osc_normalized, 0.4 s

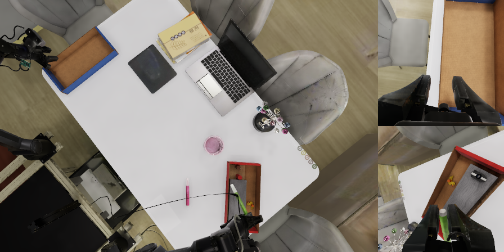R 527 -494 184, 45 -28 -85, -84 20 -51, 11. L 317 572 89, 44 1 -90, 0 -100 -1, 32. Camera 533 -142 1063, 6 7 -100, 77 -64 0

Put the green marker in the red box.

[-0.012, -0.117, -0.268, 0.253, 0.000, -0.386, 0.87, 0.000, 0.000, 0.000, 0.000, 0.000, 0.000, 0.28]
